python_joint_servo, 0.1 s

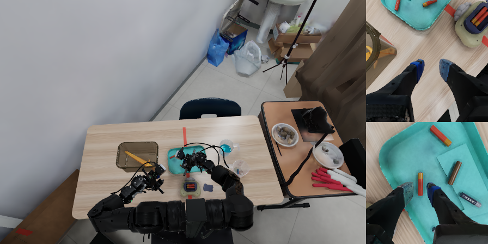R joints 43 8 -66 46 33 25 -36, 342 25 42, 20 43 -88, 91 -42 0, 20. L joints -11 -70 48 112 -50 -9 34, 232 151 128, 34 -41 -85, -76 -65 0, 24. Camera -109 45 1244, 53 -2 -85, -4 -100 0
right.servo_j([0.752, 0.141, -1.145, 0.809, 0.571, 0.437, -0.624])
right.gripper.move(0.020)
left.servo_j([-0.193, -1.219, 0.836, 1.949, -0.868, -0.154, 0.595])
left.gripper.move(0.024)

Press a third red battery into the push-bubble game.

right.servo_j([0.755, 0.080, -1.169, 0.672, 0.545, 0.461, -0.562])
